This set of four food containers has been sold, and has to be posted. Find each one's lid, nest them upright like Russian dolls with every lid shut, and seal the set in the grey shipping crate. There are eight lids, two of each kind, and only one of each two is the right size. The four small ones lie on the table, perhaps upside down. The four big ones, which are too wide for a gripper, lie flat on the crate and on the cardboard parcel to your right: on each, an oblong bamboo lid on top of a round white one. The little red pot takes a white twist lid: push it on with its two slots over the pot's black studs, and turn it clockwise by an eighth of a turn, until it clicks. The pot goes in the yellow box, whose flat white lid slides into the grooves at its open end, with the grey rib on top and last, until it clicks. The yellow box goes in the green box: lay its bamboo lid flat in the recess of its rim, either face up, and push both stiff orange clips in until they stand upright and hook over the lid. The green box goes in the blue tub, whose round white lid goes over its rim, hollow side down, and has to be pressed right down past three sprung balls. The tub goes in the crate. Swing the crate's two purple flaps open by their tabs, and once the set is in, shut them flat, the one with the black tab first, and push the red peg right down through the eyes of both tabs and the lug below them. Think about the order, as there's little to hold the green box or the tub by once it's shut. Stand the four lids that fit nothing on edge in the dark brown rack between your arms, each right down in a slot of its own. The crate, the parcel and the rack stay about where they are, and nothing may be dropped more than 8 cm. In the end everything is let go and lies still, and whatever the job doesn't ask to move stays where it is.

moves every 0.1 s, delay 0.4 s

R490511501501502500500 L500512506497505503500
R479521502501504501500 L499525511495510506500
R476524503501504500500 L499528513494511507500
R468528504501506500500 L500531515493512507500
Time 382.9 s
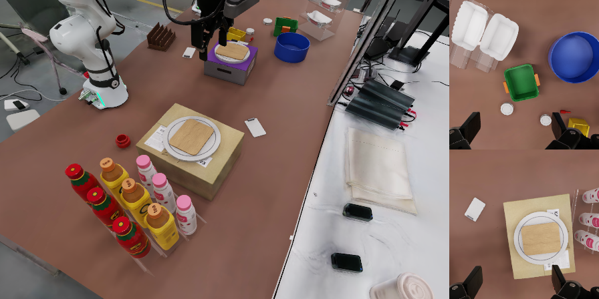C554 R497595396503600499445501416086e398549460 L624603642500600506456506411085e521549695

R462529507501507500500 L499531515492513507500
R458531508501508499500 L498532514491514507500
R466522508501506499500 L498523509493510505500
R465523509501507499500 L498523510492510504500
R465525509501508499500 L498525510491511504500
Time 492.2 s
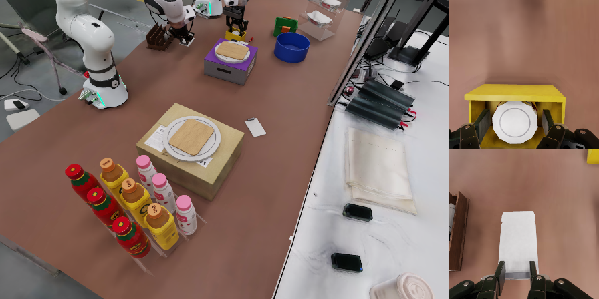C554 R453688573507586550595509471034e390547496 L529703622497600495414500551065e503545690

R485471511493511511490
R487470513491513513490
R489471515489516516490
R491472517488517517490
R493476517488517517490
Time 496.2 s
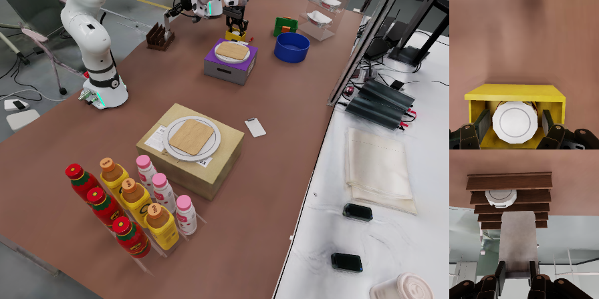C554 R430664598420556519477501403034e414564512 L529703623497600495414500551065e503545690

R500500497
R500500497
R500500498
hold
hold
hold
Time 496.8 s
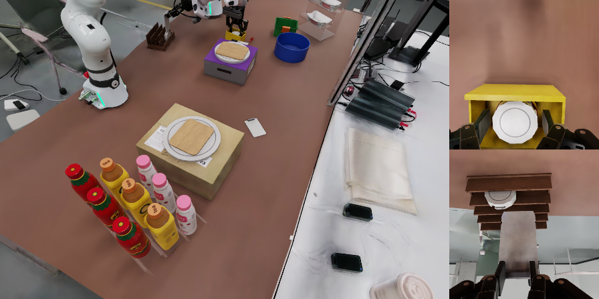C554 R430665597420557519477500403034e414564512 L529703623497600495414500551065e503545690

R489502503
R478504506
R469506508
R464509510
R469511508
R474510507500503498490
R483510505501504498490
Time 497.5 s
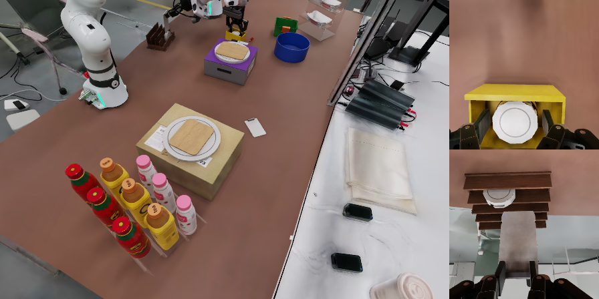C554 R428665598419556517479500402034e414564512 L529703623497600495414500551065e503545690

R489509504501505499490
R493506503501505499490
R495503503502505499490
R495506504502504499490
R495510504502504500490
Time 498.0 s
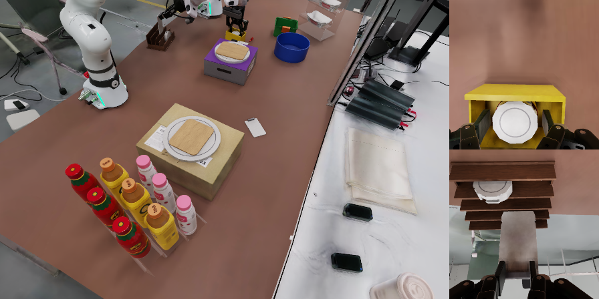C554 R419669600419557514481498402034e412564514 L529703623497600495414500551065e503545690

R494509504502504500490
R494512505502504500490
R495513506503504500490
R495514506503504500490
R495515507503503500490
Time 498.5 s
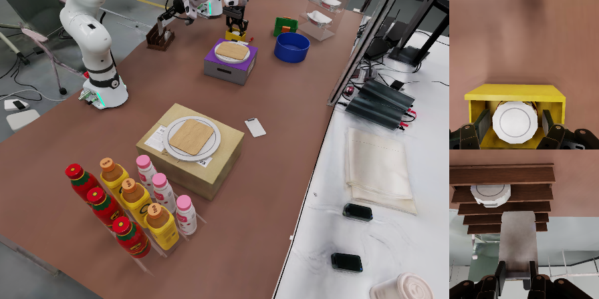C554 R419671599420558514481497402034e412564514 L529703623497600495414500551065e503545690

R495516507503503500490
R495516508504503500490
R495513508504503500490
R495510507504502500490
R495507507505502500490
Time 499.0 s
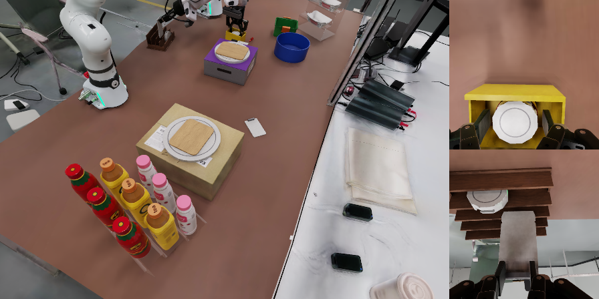C554 R419673599420558515480496402034e412564514 L529703623497600495414500551065e503545690

R496506507505502500490
R496505507505502500490
R496505507505502500490
R496505505503502500490
R497505502
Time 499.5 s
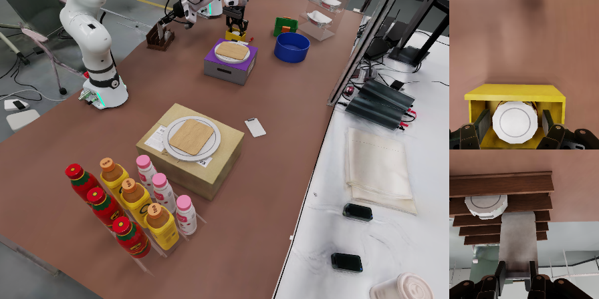C554 R418676599420558514479496402034e413565515 L529703623497600495414500551065e503545690

R499503500
hold
R502499500
R501498500
hold
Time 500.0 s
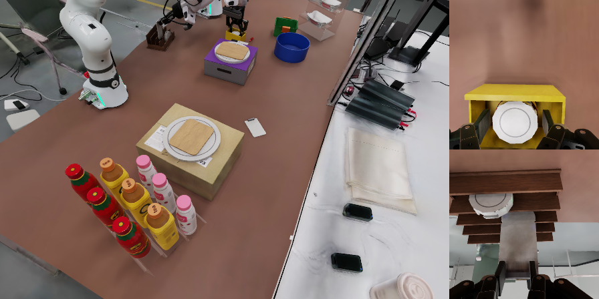C554 R417677601420557518478499403034e412565516 L529703623497600495414500551065e503545690

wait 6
R501503500
R500508500
R500513500
R499517500
R499517500
R499518500
R499518500
R499517501
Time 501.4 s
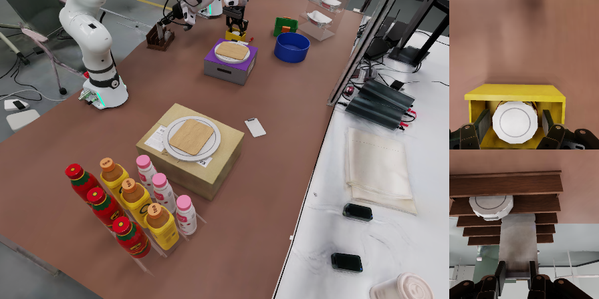C554 R417678601420558518477499403034e412565516 L529703623497600495414500551065e503545690

R499517501
R499517501
R499516501
R499513501
R499511501
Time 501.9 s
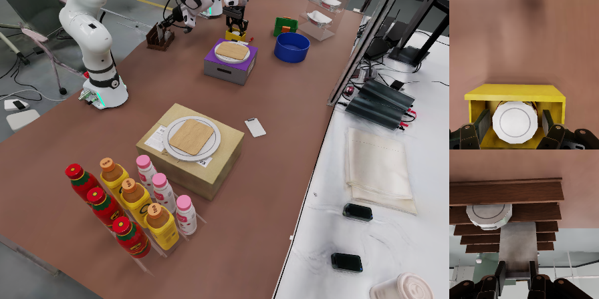C554 R417682600420558518477499403034e413567517 L529703623497600495414500551065e503545690

R500508502501500500517
R500507502501500500517
R500507502501500500517
R500507501501500500511
R499507501
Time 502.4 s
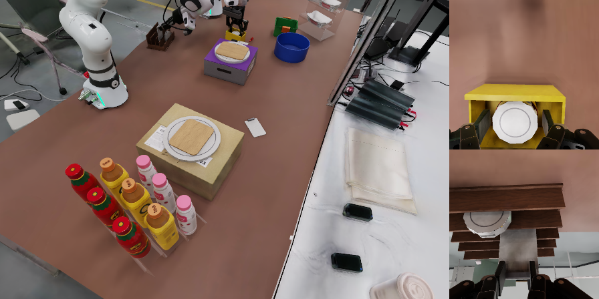C554 R417684600420558518477499403034e414568518 L529703623497600495414500551065e503545690

R499505501
R499503500
hold
hold
R500498501
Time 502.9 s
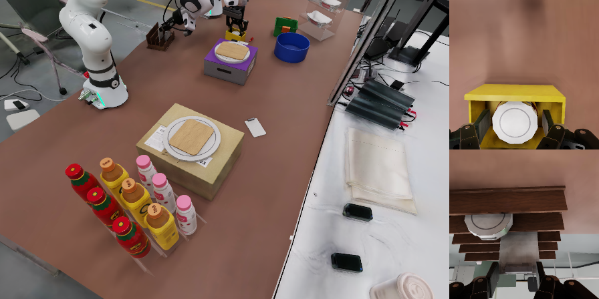C554 R417686601421558519477500403050e414568518 L529703622497600495414500551065e503545690

hold
hold
hold
hold
hold
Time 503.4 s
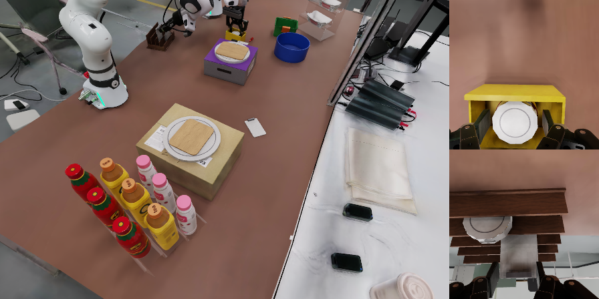C554 R417686601420558519477500403050e415568518 L529703622497600495414500551065e503545690

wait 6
R508488498 L501489500
R515477496 L501478500
R519464494 L501465501
R521454490 L503454503
R520442487497500501500 L507442498500499496500
R517434484496499501500 L508434491499497495500
R520449473495498499500 L510449477497493495507
R524467463494497497500 L510467467496490496507
R528484456494497497500 L510486460495487497507
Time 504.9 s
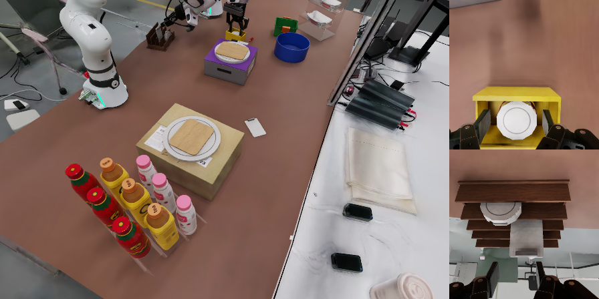C554 R421677602421557521477504403050e414566516 L529696621493600495414497551065e498544693

R521496463494498498500 L507497471497490499500
R521505462495497499500 L510504468497490499506
R522510458496496498500 L513508464496489499505
R525512453497495497500 L515509458495487499505
R520510460497496498500 L511508465496489500500
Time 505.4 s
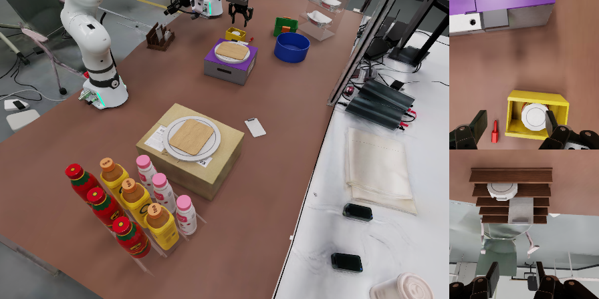C554 R430659595422559521477505403050e411560509 L532682611498600491410503544072e488542698

R520510459497496498494 L509508468495488500500
R521511456497495498494 L508507471494486499500
R524512451497495497494 L509506472493484498500
R518510459497496498500 L506504479495488498500
R519510458497496498500 L504504485495488498507
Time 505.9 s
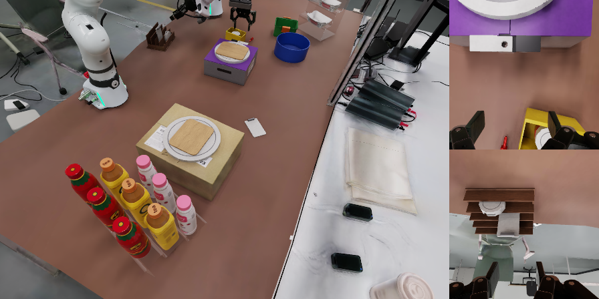C554 R438661585424562520478504403050e412559506 L536683600501599487406505532077e498544692

R520511456497495498500 L503504489494486498507
R523512452497495498500 L502504491493484497506
R518510460497495499500 L500504495494488497500
R519510459497495499500 L496504500494488498500
R521512457497495498500 L495504504494486498500
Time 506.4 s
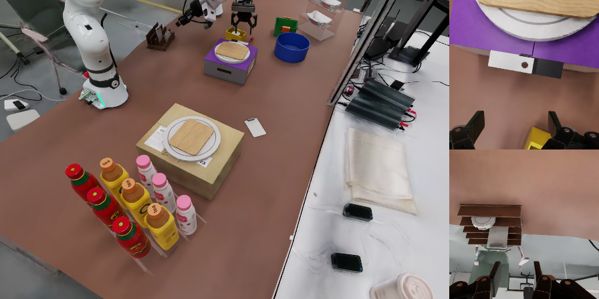C554 R447664574426565519480505402044e414559503 L538685593504598482402507517080e505546689

R525514453497495498500 L494504507493484497500
R520512461497495499500 L495502507495488497500
R522512460497495498494 L493501510494488497500
R524512458497494498494 L492499512493486497500
R529513454497494497494e515508492 L492498515492484497500
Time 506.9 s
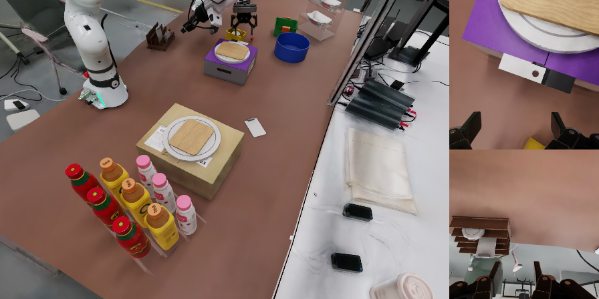C554 R455666562428568517482506402044e416559501 L539687591509597477400509500084e506546688

R524511463497495498500e514508494 L492497514494488498500
R526512462497495497500 L491494516494488498500
R528513461497494496500 L491492519493486497500
R531514457497493495500 L489491522492484496500
R525513466497495496500 L490490518493487497500
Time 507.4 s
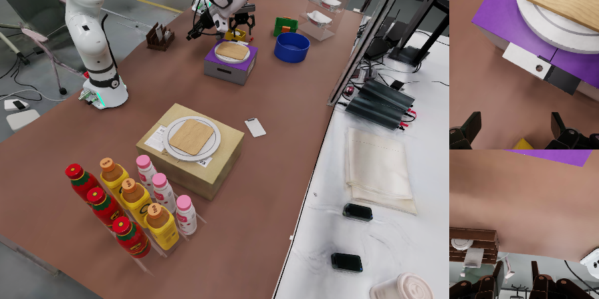C554 R463669550431571515485507401038e418560498 L537690594515595473402510483084e507546687

R527513463497495496500 L488490519493487498500
R529515460497494495500 L488490520492487498500
R533516455497493494500 L486491523492485498500
R526513463497495496500 L488490519493488498500
R527513461497495496500 L488490519493488498500
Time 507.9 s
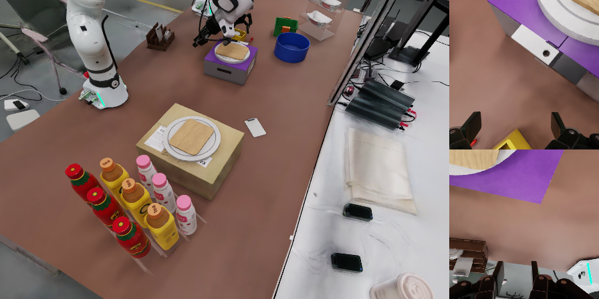C554 R471671539434574513489508401038e420561496 L536691599521593471406511467084e506546688

R529514459497494495500 L489490522493486497500
R533515454497493493500 L489491525493484496500
R526513462497494495500 L490491521494488496500
R526512461497494495500 L489490521494488496500
R528513458496494494500 L489490522493487496500
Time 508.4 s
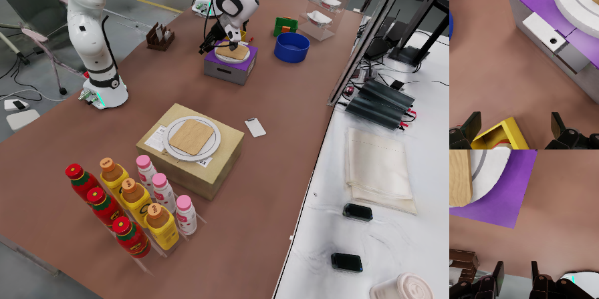C554 R480674528439579512493509401038e422562494 L532692605526591468413509452084e504545690

R532514454496493493500 L489491525493485496500
R525512461496494495500 L490491521494488496500
R526512460497494495495 L489491522493488496500
R528513458497493494495 L490491523492487495500
R532514453497493493500 L489491526492485495500
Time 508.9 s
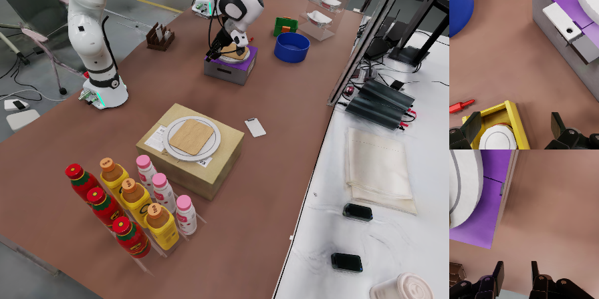C554 R489677517446584509499510401038e424562492 L530693611533589469422507437084e500544693

R525512461496494495500 L490490521493489496500
R525512460496494495500 L490490521493489496500
R527513458496493494500 L491490522492487496500
R531514454496492493500 L490491524491485496500
R524512461496494495500 L490491520493489496500
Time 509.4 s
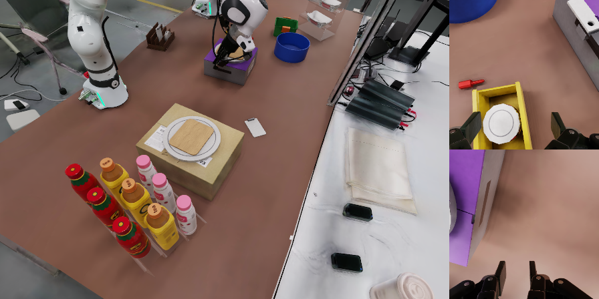C554 R498679505454588508504511401033e426563489 L527693617540587470434505425084e495543695

R525512459496494495500 L492490515494493496500
R527512457496493494500 L495490510496496497500
R531513452497492493500 L497490507496497498500
R524511460497494495500e512510489 L497491506497498498500
R525512459496494495500 L497492506497498498500
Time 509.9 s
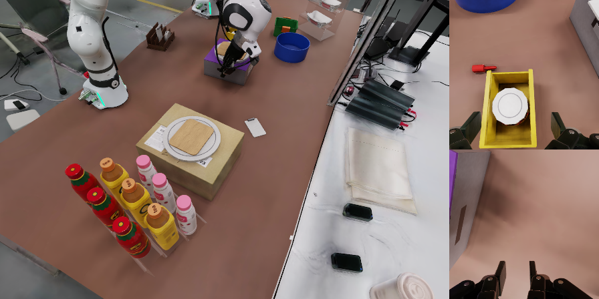C554 R506682494462592506510510401033e428564487 L525694623546584472445502416084e490542698

R527513458496493494500 L497492506497498498500
R530514456497492493500 L499492504497499498500
R523512464497493495500 L500493501
R524512462497493495500 L502496500
R526513460497493494500 L502499499
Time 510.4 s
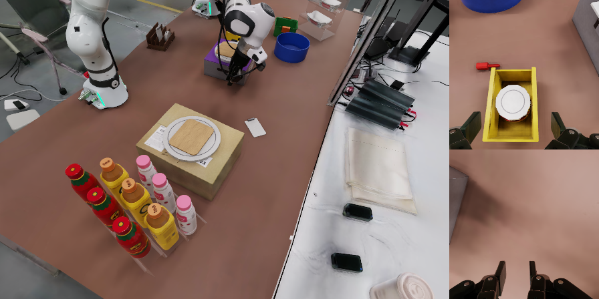C554 R515685482471596504516509402033e429566484 L524693624548583471447501415084e488542700

R530514456497492492500 L501502499
R523512463497493495500 L500504499
R523513462497493495500 L499504499
R525513462497493494500 L498504499
R527513462497493493500 L498504499
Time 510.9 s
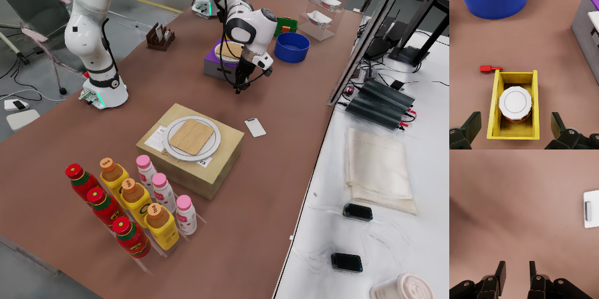C554 R525687471482598503523507403033e432567480 L524690625550581469448500415084e485542704

R523513465497494494500 L498504499
R520512470498494496500 L498504499
R517511475498495497500 L498504499
R516510479499495497500 L499504499
R514510483499496498500 L499502498
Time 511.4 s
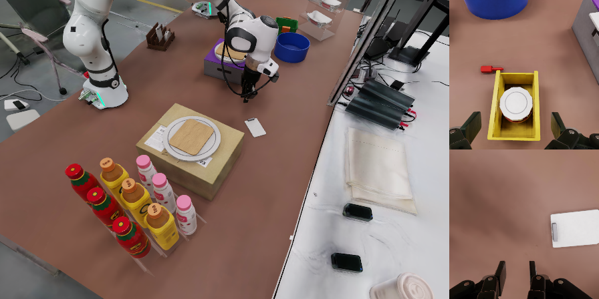C554 R533690459492600502530504405033e434569477 L524690625550581469448500415084e485542704

R512510485499496499500 L500501497
R511509487499497499500 L501500497
R510509488500497499500 L501499497
R510509488500497499500
R510509488500497499500
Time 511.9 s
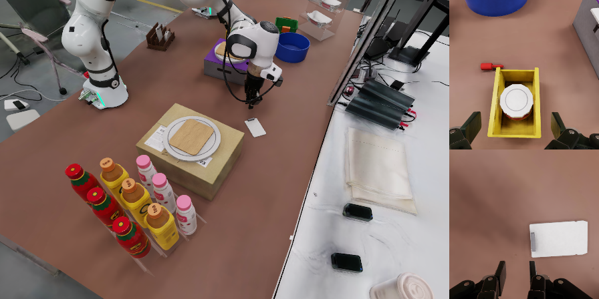C554 R538691452498600500533501406033e436571474 L523691626549582470448500415084e485542704

R508509490
R506509492
R505509495
R504508496
R504508496
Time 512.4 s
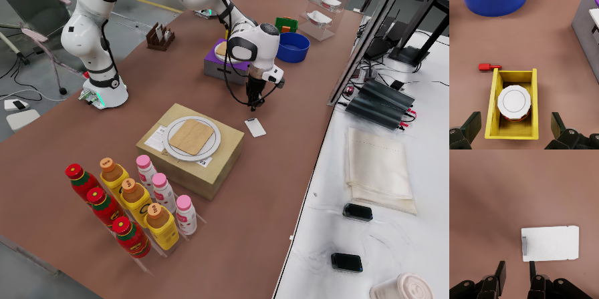C554 R540692448500600500535500406033e437572473 L523691625549582470448500415084e486542703

R504507496
R503505497
R501502498
hold
R498498501
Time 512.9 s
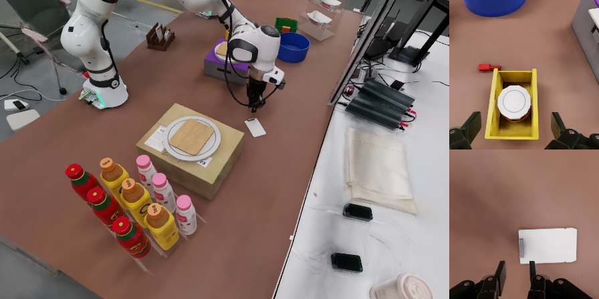C554 R542693447500600500536500407033e438574473 L523691625549582470448500415084e486542703

R498497502
R497498502
R497498501
R497498501
R497498500
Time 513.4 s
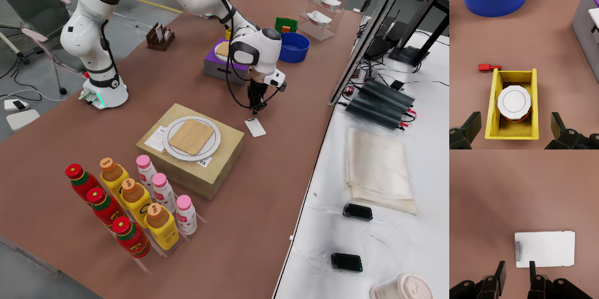C554 R543694447500600500537500407033e439575472 L523691625549582470448500415084e486542703

R498498500
R498498500
R498498500
R499510501 L503509503
R499519502 L504516505
R500522502 L504518505
R500528502 L502521503500497502500
R502529501 L500521500500497502500
R504527500 L500519498500497502500
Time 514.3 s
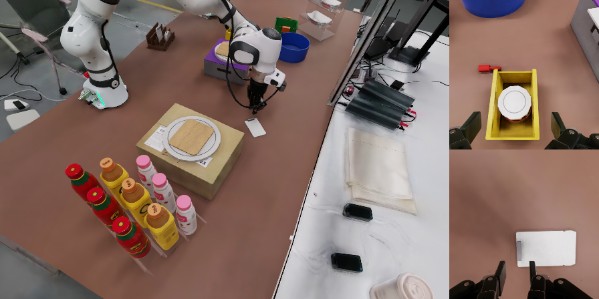C554 R542694447500600500537500407033e439575472 L524692625549581469446500416084e486542702

R505521500 L500515497
R505518500 L499513497
R505516500 L500511497
R506516500 L500511497
R506515500 L500510498
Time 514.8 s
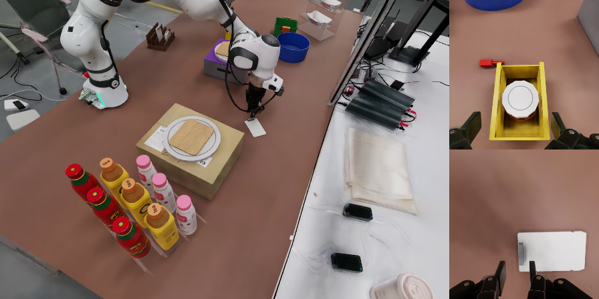C554 R541701448498600500537501407033e441578472 L525697627549582470446501416084e491542697

R506516499 L499511498
R506517499 L499511498
R506516499 L499510497
R506513499 L498508497
R506511500 L498506497
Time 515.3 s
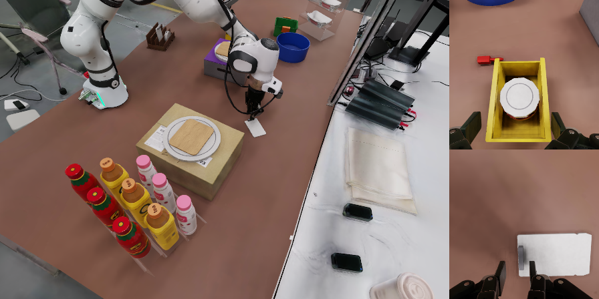C554 R541704448498600500537501407033e442579472 L525700627548582470446501416084e494543693

R506509500 L498505497
R506508500 L499504498
R506508499 L499503498498498500460
R505507499 L498503498499499500460
R503506499 L497502498499499500460
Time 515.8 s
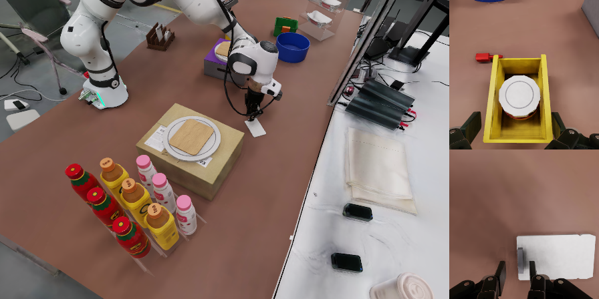C554 R541707448498600500537500407033e442580472 L525702627548583471447501415084e496544691

R502503500 L497502499499500500460
L497502499500500500460
R502498500 L497502499500500500460
R501498500 L497502500
L497502500
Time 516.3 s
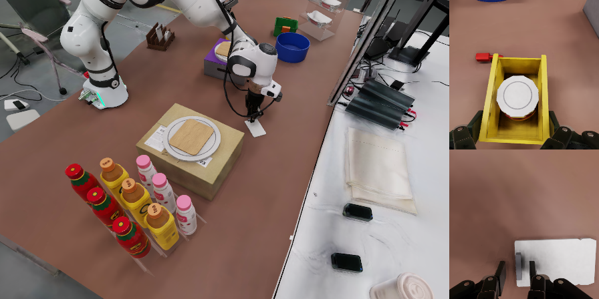C554 R542709447500600500537500407033e443581472 L525702627549582471448500415074e497544690

L497502500
L497502500
L497502500
L497502500
L497502500
